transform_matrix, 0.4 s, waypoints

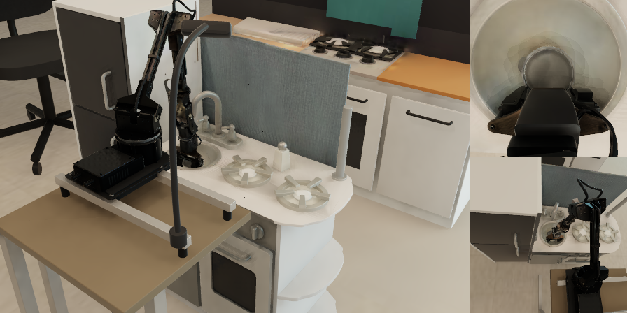R 231 80 -23, -1 0 -100, 5 -100 0, 54. Camera -673 -779 732, 69 52 -50, 60 -80 0
matrix: 0.999 0.047 -0.008 0.231 0.047 -0.999 -0.003 0.080 -0.008 0.002 -1.000 -0.023; gripper: 0.054

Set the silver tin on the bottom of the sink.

matrix: 0.999 0.039 -0.003 0.233 0.039 -0.999 -0.002 0.080 -0.003 0.002 -1.000 -0.028; gripper: 0.043
